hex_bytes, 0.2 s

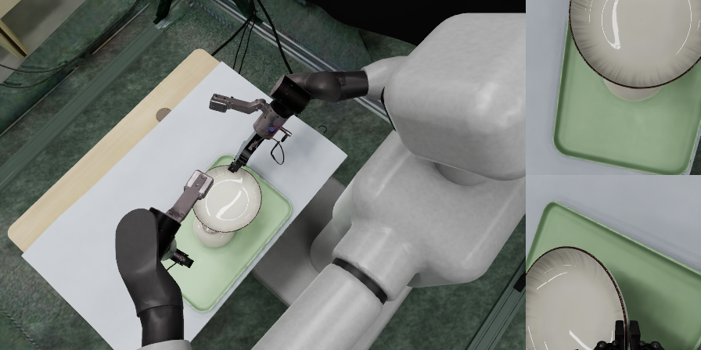R -75 1008 339, -56 70 -44, 14 60 78, 5. L -201 905 105, -9 100 3, 88 9 -47, 70. Camera 1100, 0 95 30, 100 0 0

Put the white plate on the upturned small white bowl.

86160098F7C57AA71FFFF800800800800800800000
